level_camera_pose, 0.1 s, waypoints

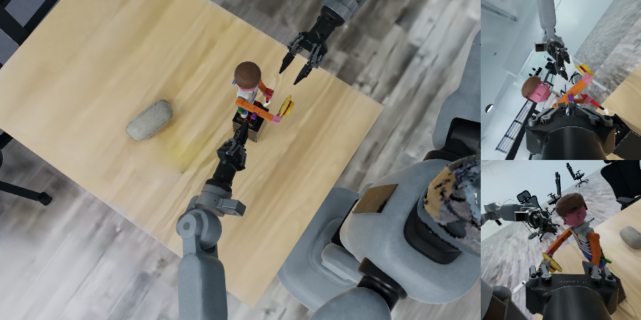R 114 1018 462, -58 39 -71, -53 48 70, 63. L 1 1025 328, 37 12 92, 48 83 -30, 6. Camera 1356, -1 97 22, 100 1 0
R528755365442539429447548570063 L500756332537512592548583470006

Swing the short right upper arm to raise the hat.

R526755370444539427433530568063 L496757333539508592530593479006
